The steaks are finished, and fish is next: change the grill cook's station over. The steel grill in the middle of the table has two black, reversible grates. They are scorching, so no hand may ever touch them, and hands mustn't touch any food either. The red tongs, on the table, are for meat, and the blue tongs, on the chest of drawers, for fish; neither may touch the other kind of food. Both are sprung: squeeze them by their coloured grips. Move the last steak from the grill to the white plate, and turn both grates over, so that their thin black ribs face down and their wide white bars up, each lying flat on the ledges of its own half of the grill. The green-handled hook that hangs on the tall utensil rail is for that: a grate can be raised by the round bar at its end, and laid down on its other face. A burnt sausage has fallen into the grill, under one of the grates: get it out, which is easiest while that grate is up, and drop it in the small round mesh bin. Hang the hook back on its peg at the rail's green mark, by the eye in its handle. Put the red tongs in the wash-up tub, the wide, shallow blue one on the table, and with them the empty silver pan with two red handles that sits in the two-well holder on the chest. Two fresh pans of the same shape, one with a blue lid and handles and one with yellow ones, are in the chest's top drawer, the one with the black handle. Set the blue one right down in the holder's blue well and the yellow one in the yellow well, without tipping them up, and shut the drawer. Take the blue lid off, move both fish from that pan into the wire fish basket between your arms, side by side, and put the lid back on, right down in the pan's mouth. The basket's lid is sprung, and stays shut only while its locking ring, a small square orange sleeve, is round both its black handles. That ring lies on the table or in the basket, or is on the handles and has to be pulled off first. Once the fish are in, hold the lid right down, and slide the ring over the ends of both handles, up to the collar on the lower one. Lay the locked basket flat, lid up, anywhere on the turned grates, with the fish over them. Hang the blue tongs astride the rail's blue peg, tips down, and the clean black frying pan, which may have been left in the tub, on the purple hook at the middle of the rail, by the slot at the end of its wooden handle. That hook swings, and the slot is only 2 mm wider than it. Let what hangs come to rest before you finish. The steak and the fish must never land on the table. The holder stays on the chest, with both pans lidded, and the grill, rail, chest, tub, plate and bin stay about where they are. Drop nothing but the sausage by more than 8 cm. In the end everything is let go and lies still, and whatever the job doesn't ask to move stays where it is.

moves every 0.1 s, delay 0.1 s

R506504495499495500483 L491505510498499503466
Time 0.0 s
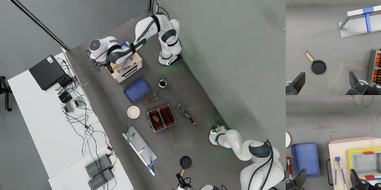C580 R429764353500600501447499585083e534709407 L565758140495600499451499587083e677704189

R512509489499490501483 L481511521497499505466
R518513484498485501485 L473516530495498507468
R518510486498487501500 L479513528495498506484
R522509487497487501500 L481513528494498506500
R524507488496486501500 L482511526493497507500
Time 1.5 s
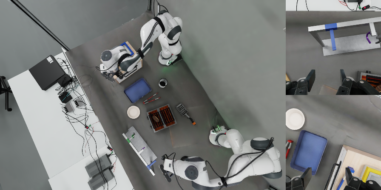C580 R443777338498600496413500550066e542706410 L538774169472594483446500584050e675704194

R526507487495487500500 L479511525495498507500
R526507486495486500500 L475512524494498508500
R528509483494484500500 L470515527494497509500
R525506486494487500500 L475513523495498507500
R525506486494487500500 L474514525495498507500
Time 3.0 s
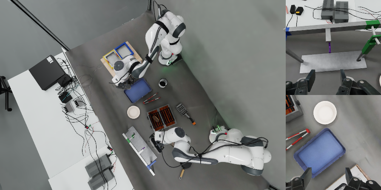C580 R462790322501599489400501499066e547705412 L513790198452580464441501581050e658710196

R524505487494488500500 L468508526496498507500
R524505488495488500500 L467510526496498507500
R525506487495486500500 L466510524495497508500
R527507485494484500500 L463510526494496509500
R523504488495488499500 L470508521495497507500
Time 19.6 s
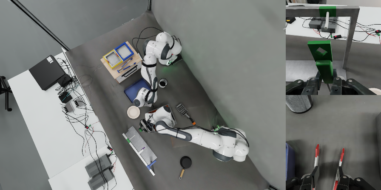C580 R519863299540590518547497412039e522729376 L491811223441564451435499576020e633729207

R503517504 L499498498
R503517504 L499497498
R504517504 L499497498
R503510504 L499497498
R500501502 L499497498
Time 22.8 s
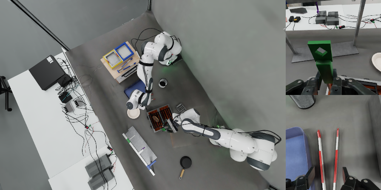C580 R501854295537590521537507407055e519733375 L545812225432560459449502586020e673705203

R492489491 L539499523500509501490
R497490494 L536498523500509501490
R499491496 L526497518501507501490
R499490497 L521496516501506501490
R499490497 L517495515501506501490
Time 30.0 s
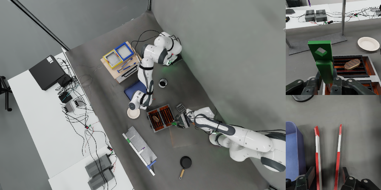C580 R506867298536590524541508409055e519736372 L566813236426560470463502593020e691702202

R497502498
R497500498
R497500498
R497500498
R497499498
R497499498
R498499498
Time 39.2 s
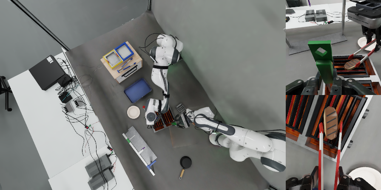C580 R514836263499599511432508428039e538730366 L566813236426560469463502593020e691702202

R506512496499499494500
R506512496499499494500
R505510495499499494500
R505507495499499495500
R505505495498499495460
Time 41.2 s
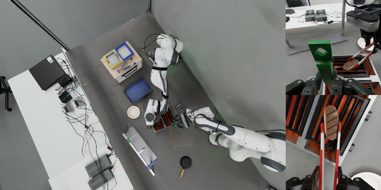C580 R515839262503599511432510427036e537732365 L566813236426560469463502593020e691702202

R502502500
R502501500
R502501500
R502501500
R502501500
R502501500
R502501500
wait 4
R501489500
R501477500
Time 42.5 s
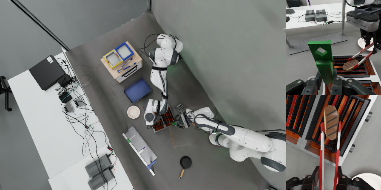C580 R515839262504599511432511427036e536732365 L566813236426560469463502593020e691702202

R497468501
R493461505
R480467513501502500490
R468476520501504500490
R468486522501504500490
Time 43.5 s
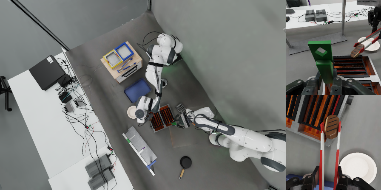C580 R496831267506599509428510432036e531730369 L566813236426560469463502593020e691702202

R466497525501505501490
R464497526501505500490
R462497526501505500490
R465497523501504500490
R463498523501504501490
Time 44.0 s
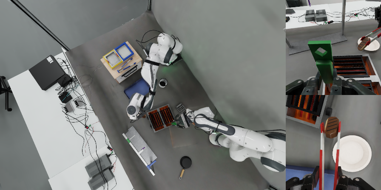C580 R481831274507599509424511436036e527731371 L566813236426560469463502593020e691702202

R461498522501505501490
R464498519501504501490
R462501518501505500490
R459503516501505500490
R466503512501504500490
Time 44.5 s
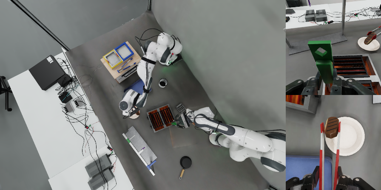C580 R466832282507599508420510441035e522732373 L566813236426560469463502593020e691702202

R472513510501503500490
R478521508
R487530504
R491532501
R495530499
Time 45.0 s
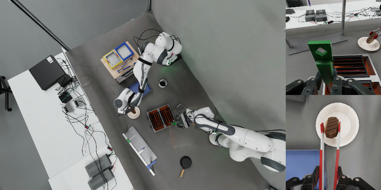C580 R459841285508599509419511443035e518736373 L566813236426560469463502593020e691702202

R497524500
R497517501
R497509501
R497506502
R497505502
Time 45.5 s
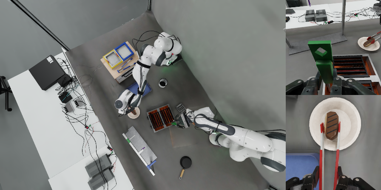C580 R459849285508599508419512443035e516739371 L566813236426560469463502593020e691702202

R497506503
R497508503
R497509503
R497509503
R497507503
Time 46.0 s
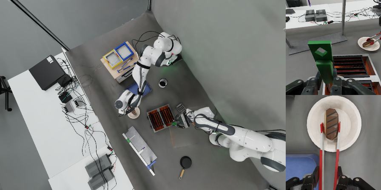C580 R459852284508599508419512443035e516741370 L566813236426560469463502593020e691702202

R498503503
R498500503
R497498503
R497497503
R497497503
R497497503
R497497503
R498497503
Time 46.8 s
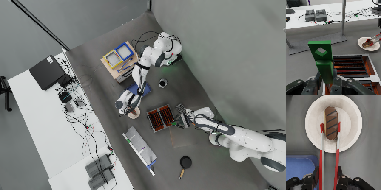C580 R458854285508599508419512443035e516741370 L566813236426560469463502593020e691702202

R499497503
R500497502
R501497502
R501497502
R501497502
R501497502
R501497502
R501497502
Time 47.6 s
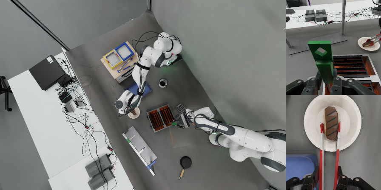C580 R458854285507599509419511443035e516741369 L566813236426560469463502593020e691702202

R501497502
R501497502
R501498502
R501499503
R501500503
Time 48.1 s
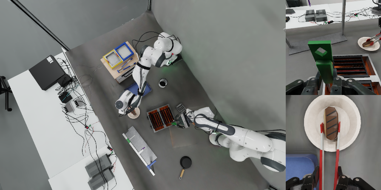C580 R458853284507599509419511443035e516741369 L566813236426560469463502593020e691702202

R501500503
R501500503
R501500503
R502500503
R502500503
R502500503
R501501503500501500514 L487500506
R501501503500501500506 L473500513500499499490
R501501502500501500506 L460500519
L462502517
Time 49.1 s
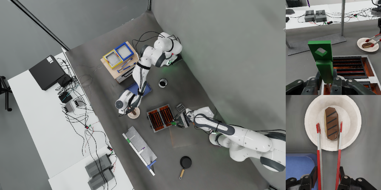C580 R458853285507599509419511443041e516741370 L563811238425559470463501593020e688702203

L458506519500500496490
L456507519499500495490
R501502501 L451505520499500495490
L460504515499499495490
L458505516499499495490
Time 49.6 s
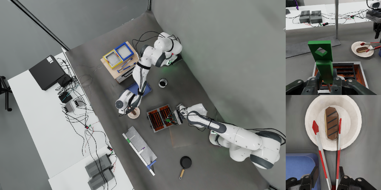C580 R458853285507599509419511443041e517740370 L549811245426561470463500593020e675705205

L457505517500499495490
L452504519500500495490
L461504515500500496490
R500489500 L459507515499500495490
R500479500 L460510515499499495490
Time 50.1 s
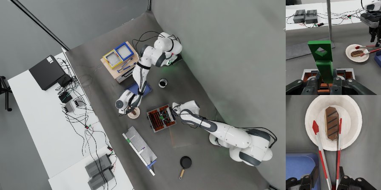C580 R458853285507599509419510443041e517740370 L536812251428563471463500593020e663709207

R500478500 L465509513499499495490
R501473502 L475516510500499496490
R502474502 L485520507500500497490
R503476502 L492521504
R503483501 L494514502
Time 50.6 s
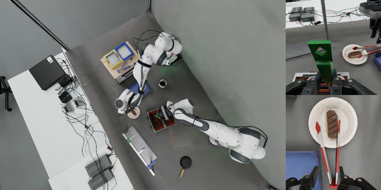C580 R457844285505600508418509443041e518737372 L529817254430565470462501593020e655713209

R503486501 L494506502
R503489500 L493501502
R503490500 L492498502
R502489499 L492498502
R502489499 L493498502
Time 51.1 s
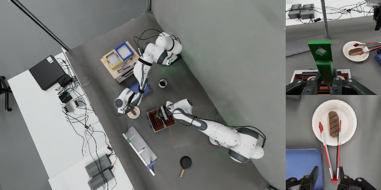C580 R457839286505600508418509443041e519735373 L529819254431566470462502593020e653714209

R502488498 L493499502
R502488498 L493499502
R502491497 L493499502
R502494497 L493499502
R501497496 L493499502
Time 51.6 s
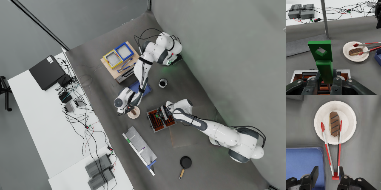C580 R458836286505600508418509443041e520733374 L529819254431566470462502593020e653714210

R502498496 L494499502
R501498496 L495500501
R501498496 L497501500
R501498496
R501498496
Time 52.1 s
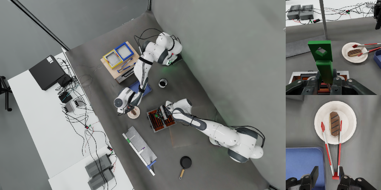C580 R458836286505600508418509443041e520733374 L528819254430566471463502593020e652714210

R501498496
R501499495
R501501495
R500503495
R499504496
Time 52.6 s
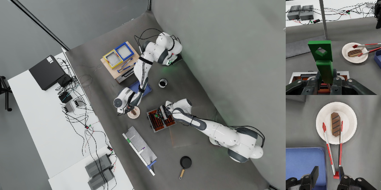C580 R458834286506599509418510443041e520733374 L527819254430565470462502593020e652714210

R499505496
R499505497
R499505497
R499505497
R499505497
R499505497
R499504497
R499503497
R499501498
hold
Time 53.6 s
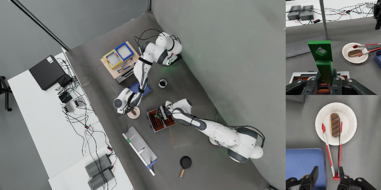C580 R458836285507599509418511443041e519734373 L527819254430565470462502593020e652714210

hold
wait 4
L500503500
L499506500
L499507500
L499509500
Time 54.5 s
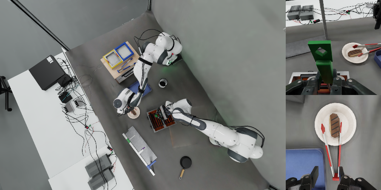C580 R458836285507599509418511443041e519735373 L527820254430565470462502593020e651715210

L498509500
L498509500
L498509499
L499509499
L500510499
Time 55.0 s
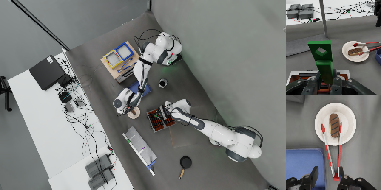C580 R458836285507599509418511444041e519735373 L527823254430565470462502593020e649716210

L500508500
L500508500
L499508500
L499508500
L499509500
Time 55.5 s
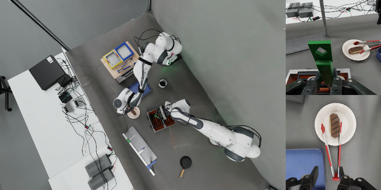C580 R458836285507599509418511444041e519735373 L527827254430565470462502593020e648717210

L499509500
L499508500
L499506499
L499503499
hold
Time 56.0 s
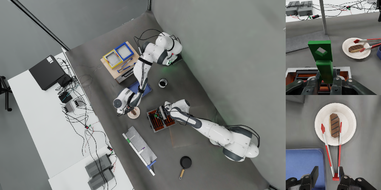C580 R458836285507599509418511444041e519735373 L527829254431566470462502593020e647718211

hold
hold
R500507501494499498512 L498499504
R500513501488499495512 L497499509
R499520502482498493511 L495500514
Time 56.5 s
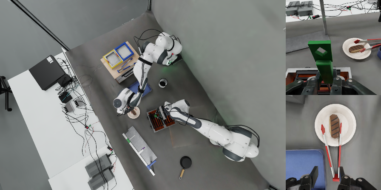C580 R458837284509599504418510444054e518734374 L526829254430565471462501593020e646718211

R498523506480498492500 L495501517
R499523508479497492500 L494502517
R501522507479497493500 L495503517
R502522506479497494500 L497503512
R503521505480497494500 L499502508
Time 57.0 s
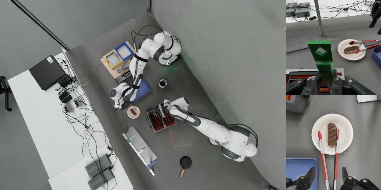C580 R457845284522595478420505441053e512733382 L524829259429564471463501593020e644720213

R503522504480497494500 L500502506
R502522503479498494500 L501501506
R500517502485498496500 L501494506
R498514500491499499500 L501487506
R498510497496499501500 L501480505
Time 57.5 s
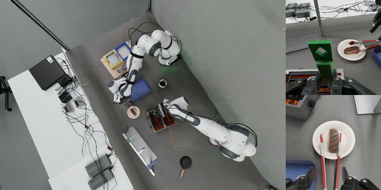C580 R458851287530586460421499439053e507733388 L524829259429564470462502593020e644720213

R499507493497499502500 L501474505
R500506493498499502500 L503462503
R499507495 L505450500
R497507497 L508442496
R497507497 L512439491
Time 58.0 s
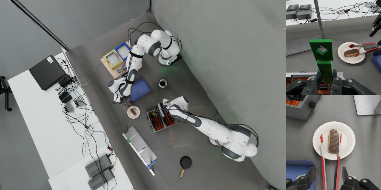C580 R458850286531586459421499439053e507733389 L522820259430565470462502592020e647718212

R497507497 L515442484
R497507497 L520448477
R497507497 L525455470499501497490
R498507497 L527460467500501496490
R499507498 L529464464500502496490
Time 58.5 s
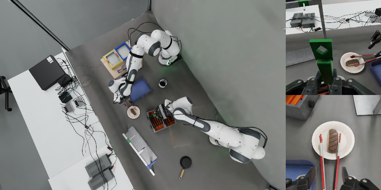C580 R458851286530586458421498439053e506733389 L523802253429563469461501592020e657711208

R500505498 L530467462500502497490
R500502499 L530473462500502497490
L530478463500502497490
L530483464500502497490
R499498499 L529486464501502497490
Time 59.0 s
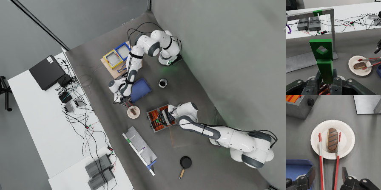C580 R458853286529586458421497439053e506734389 L528793241430564469461502592020e668706204

R499498499 L529489464501501497490
L528491463
L528493463
L528496463
L524497472
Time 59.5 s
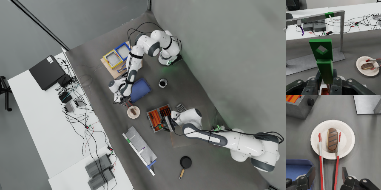C580 R458853286529586458421497439053e506734389 L533790229430564469461502592020e677704202

L523498475
L521499478
L519499480
L517498483
L516497485
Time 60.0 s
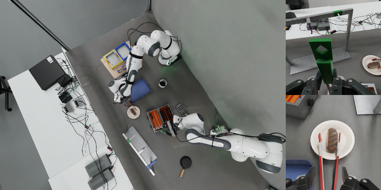C580 R457852285529586458421497439053e506734389 L537792221431565468460502592020e682703201

L515496486
L515496487
L515496487
L515496488
L515495489
